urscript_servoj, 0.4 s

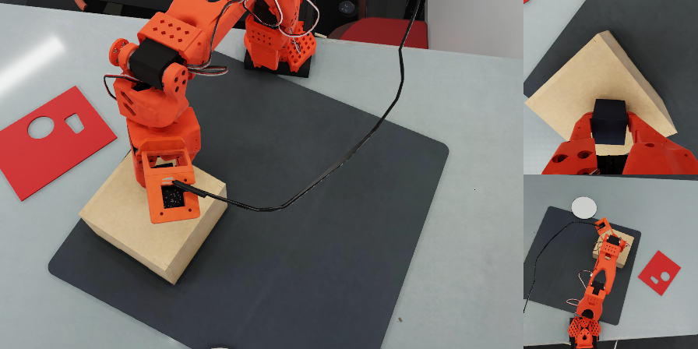R joints 20 21 -24 80 -39, 254 -96 93, 21 -8 -97, -46 87 -17, 28. Camera 419 45 514, -40 -7 -91, -16 99 -1
servoj([0.3479, 0.3704, -0.4266, 1.3949, -0.6803])
rq_move(194)

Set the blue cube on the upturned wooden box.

servoj([0.3497, 0.3704, -0.4266, 1.3948, -0.6803])
rq_move(155)
